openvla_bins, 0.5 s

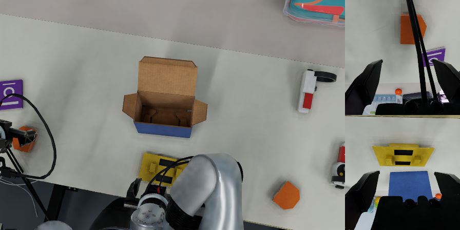R -27 147 811, 9 -27 96, -98 -17 5, 81. L -332 34 828, 8 -8 99, -97 -22 7, 70. Camera 899, 0 -25 -97

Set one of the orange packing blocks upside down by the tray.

128 128 128 128 127 128 255 118 137 133 126 128 129 221
